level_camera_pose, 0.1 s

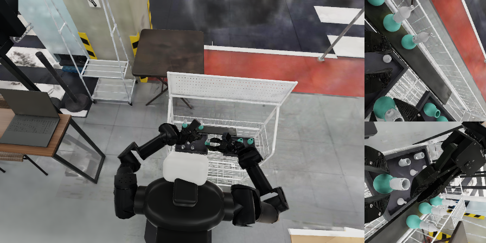R 198 1233 538, -70 59 40, 49 0 87, 37. L 142 1234 608, 51 73 45, 66 0 -75, 25. Camera 1335, 1 87 50, 100 -2 0
R549808385430559540549500587037 L535809402551573545566500425025

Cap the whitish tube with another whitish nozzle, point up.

R550808385430559540549500587000 L536809404551573545567500425024
